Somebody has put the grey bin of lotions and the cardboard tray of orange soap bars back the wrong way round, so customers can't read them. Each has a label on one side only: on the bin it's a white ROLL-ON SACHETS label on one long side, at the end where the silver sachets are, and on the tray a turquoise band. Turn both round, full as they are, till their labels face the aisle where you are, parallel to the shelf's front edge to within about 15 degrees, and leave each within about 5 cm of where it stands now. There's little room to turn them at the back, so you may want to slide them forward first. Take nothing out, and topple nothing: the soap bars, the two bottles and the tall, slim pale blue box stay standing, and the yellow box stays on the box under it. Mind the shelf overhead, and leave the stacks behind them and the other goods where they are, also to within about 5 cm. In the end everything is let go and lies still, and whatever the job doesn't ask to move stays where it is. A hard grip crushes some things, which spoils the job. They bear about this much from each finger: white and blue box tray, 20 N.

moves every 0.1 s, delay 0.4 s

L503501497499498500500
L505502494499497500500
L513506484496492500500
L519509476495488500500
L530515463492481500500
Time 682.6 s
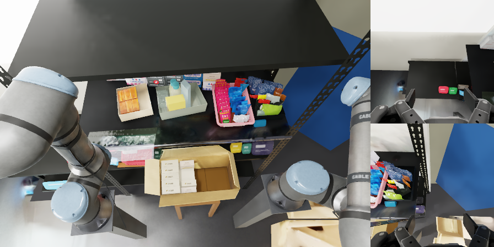C560 R648664380497587548599498511087 L296638373496588547599499510087

L539519453490476500500
L550525440488469501500
L559530430486463502500
L566535423485459503500
L570538419484456504500
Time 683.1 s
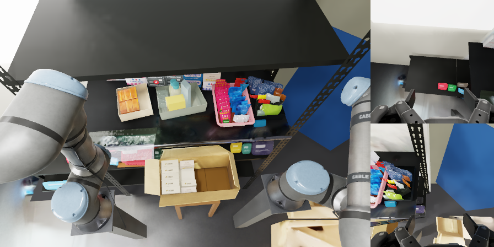C560 R648664380497587548599498511087 L300641368492590543598500520087

L574541418485454506500
L576543418485453507500
L580546423487454509500
L583548428488454510500
L588551442492458511500
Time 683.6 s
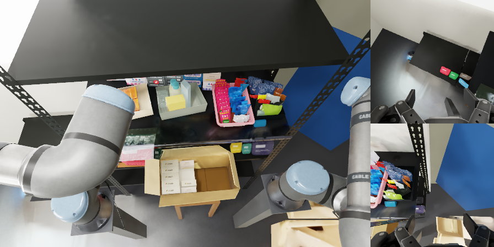C560 R648664380497587548599498511087 L318650347477595523584507554087

L592553454495461512500
L592556471500469511500
L591558485503476511500
L588560503508488508500
L586561517512497507500
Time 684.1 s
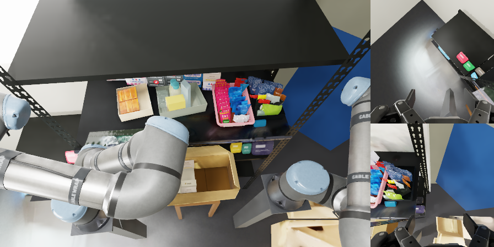C560 R648664380497587548599498511087 L343663324464593496548522585087

L582563533513507503495
L579564545514514499495
L577565554513519496494
L576566560511521494490
L578566562509522492495
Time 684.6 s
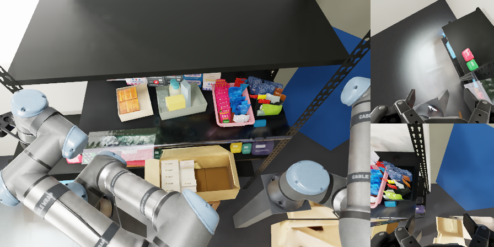C560 R648664380497587548599498511087 L370681322457590492527522594087

L580566563507521492500
L582564564505520491500
L583562565504519491500
L581556569502517489500
L579551574500515488500
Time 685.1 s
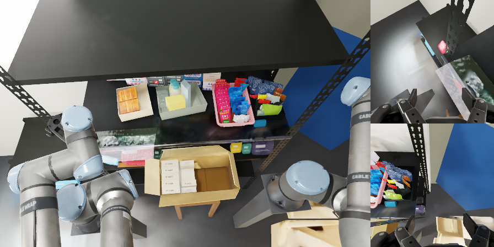C560 R648664380497587548599498511087 L393700338461591511545508589081

L571543583497511487500
L563535592494508485500
L552526596491505484500
L543519598490503484500
L533511588491502485500
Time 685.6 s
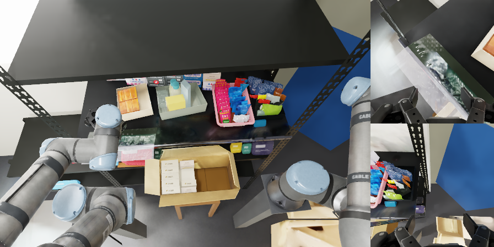C560 R648664380497587548599498511087 L416717359473594521561500579079

L525506578492502486500
L518502560494501488500
L512499545495501491500
L508499529497500494500
L504499517498500496500
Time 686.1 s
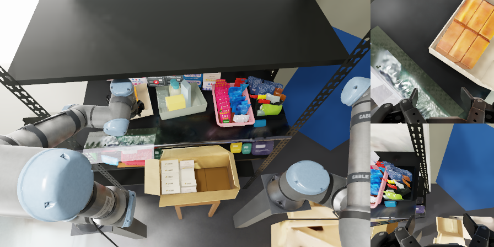C560 R648664380497587548599498511087 L432724386490599514565496576079

L502499509
L501499505
L501500502
hold
hold
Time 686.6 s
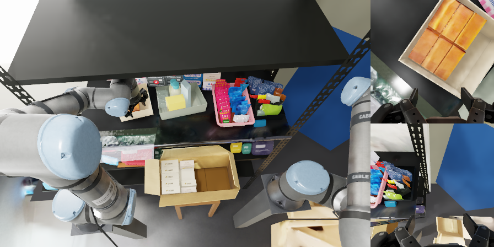C560 R648664380497587548599498511087 L436725399499600509565494576079

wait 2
L499505500
L499510500500501501500
L498522501
L498532502
L498538502
L499540502
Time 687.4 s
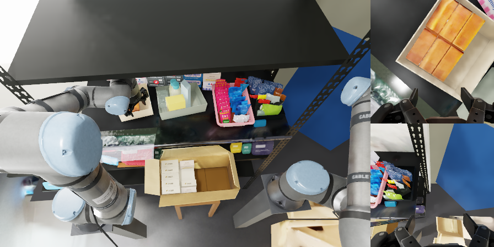C560 R648664380497587548599498511087 L436725400500600508565494576079

L498532502500506501500
L497524501500511501500
L496514501499518502500
L495508500499524502500
L492503499498527503500
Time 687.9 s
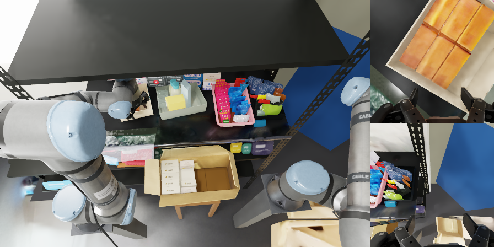C560 R648664380497587548599498511087 L436734401499600508566494575079

L489500498498528504500
L485498497497529505500
L482497496496529506500
L479495495495531506500
L477495494494533507500
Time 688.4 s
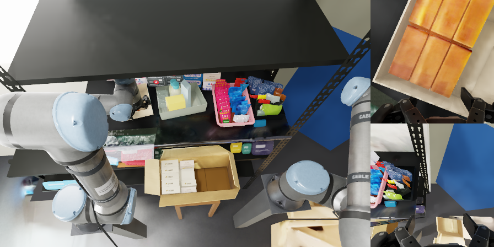C560 R648664380497587548599498511087 L435738401499600508579496561079

L474494493493535507500
L471494492493537507500
L468494492492537508500
L466494493492538508500
L466495496492538508500
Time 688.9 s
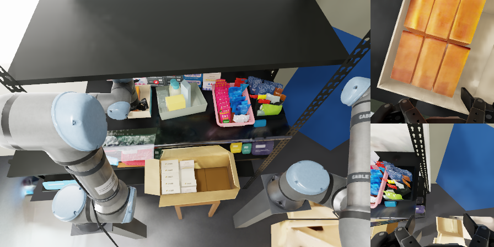C560 R648664380497587548599498511087 L429738400495600504594503533080

L465495499492539507500
L467496504493539507500
L468496508494539506500
L471496513495539506500
L473497516495539505500
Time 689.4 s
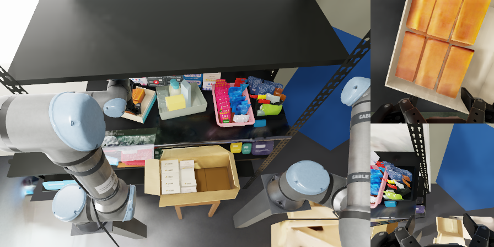C560 R648664380497587548599498511087 L420736398488599499599512494080

L476497520496539505500
L478498522497540505500
L480498524498540504500
L482498526499540504500
L484498527500540503500
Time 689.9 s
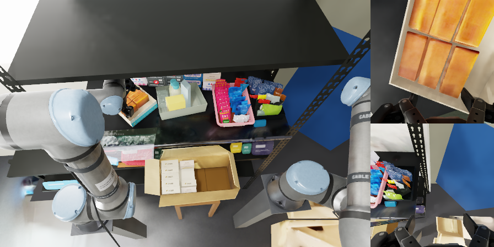C560 R648664380497587548599498511087 L411735401481598500587516454080

L485498528500540503500
L487498525500536502500
L490498522500532502500
L493496515501516501500
L496494509503502500500
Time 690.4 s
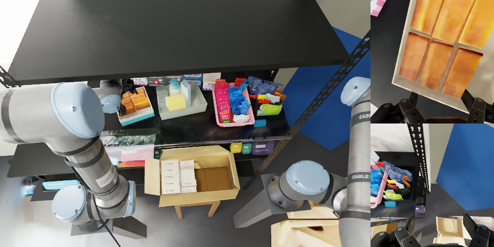C560 R648664380497587548599498511087 L405734408479597506560518423080

L498487503505494501500
L500480500506489503500
L501469498509489506500
L502462496510490509500
L502463496509492509500
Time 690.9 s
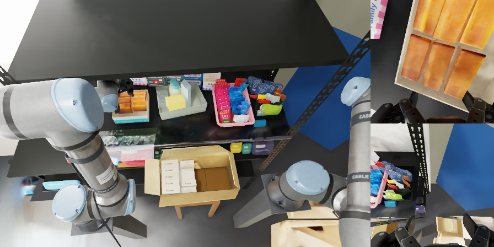C560 R648664380497587548599498511087 L402734414480597512539520410080

L502467497508494509500
L501477498506496506500
L501485498503497504500
L500492499502498502500
L500495499
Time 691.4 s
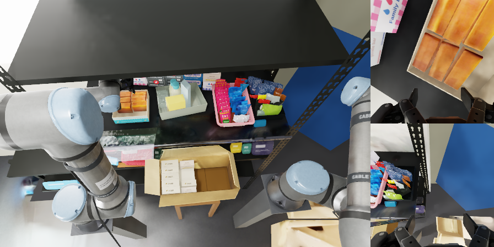C560 R648664380497587548599498511087 L403725413472594518546529416079

L500497499
L500498500
hold
hold
hold
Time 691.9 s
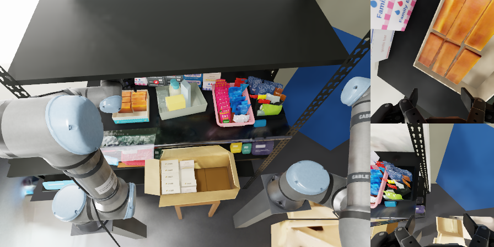C560 R648664380497587548599498511087 L403721413468593520548534419079

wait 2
L504500497500501500500
L508500493
L520501484501503499500
L530501475501504499500
L546502463502506498494
L558502452503508498494
L570502445503509497490
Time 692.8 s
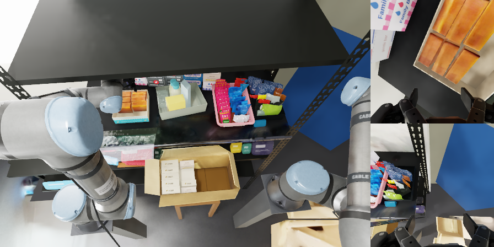C560 R648664380497587548599498511087 L404720412468592521547535419079

L578502440504510497490
L587502443504510497490
L593503446504510497492
L600502455504510497491
L605502462504510497493
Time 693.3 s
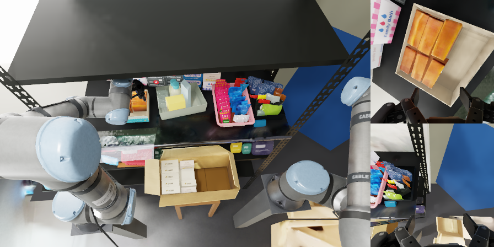C560 R648664380497587548599498511087 L418721401471592525543536417075

L610502472503509497492
L614502481503509498493
L617503488503509498492
L619503491503508498493
L618503496503508498492
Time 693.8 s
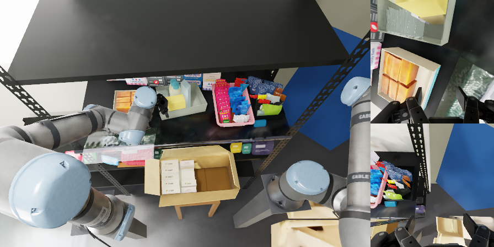C560 R648664380497587548599498511087 L446721386477592532535538414064

L616503499503508498493
L604504509502507498494
L593505518502507498500
L574505533502506498500
L558506544501505499500
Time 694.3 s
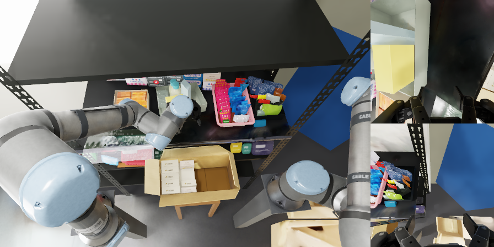C560 R648664380497587548599498511087 L481721382482591537528540413056

L543506553501504499500
L532506558501503499500
L522506551
L515505542
L509504529
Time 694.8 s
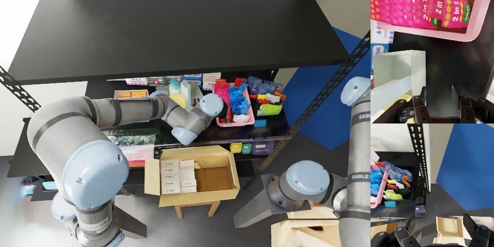C560 R648664380497587548599498511087 L507722389487591540523542412051

L505503518
L503503510
L501502505
L500502502
hold
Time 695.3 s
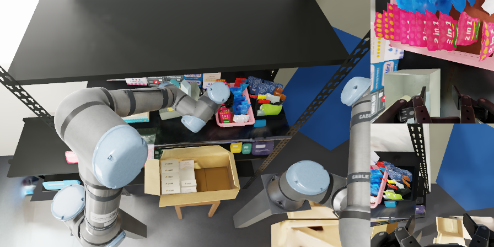C560 R648664380497587548599498511087 L514723403488590541522543412051

hold
L500500498
L500500498
L500500498
hold
